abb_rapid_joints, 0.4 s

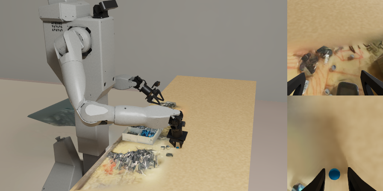R joints -32 -30 43 75 24 -24 74, 621 -143 14, 1 32 -95, 100 -2 1, 32. L joints -35 5 2 -131 4 38 2, 399 232 115, 84 -5 -54, -6 -100 0, 78. Camera 973 -1651 874, -33 88 -34, 94 35 0
T_ROB_R: MoveAbsJ [-32.5,-30.2,43.0,74.9,24.3,-23.7,74.5], vmax, fine, tool0;
T_ROB_R: g_MoveTo 31.9;
T_ROB_L: MoveAbsJ [-35.0,5.0,1.9,-130.6,3.7,38.1,2.2], vmax, fine, tool0;
T_ROB_L: g_MoveTo 77.8;

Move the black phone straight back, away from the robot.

T_ROB_R: MoveAbsJ [-33.4,-32.9,42.1,79.9,23.7,-26.5,78.8], vmax, fine, tool0;
T_ROB_R: g_MoveTo 33.0;
T_ROB_L: MoveAbsJ [-37.9,8.8,0.2,-133.8,3.0,51.2,4.2], vmax, fine, tool0;
T_ROB_L: g_MoveTo 78.3;
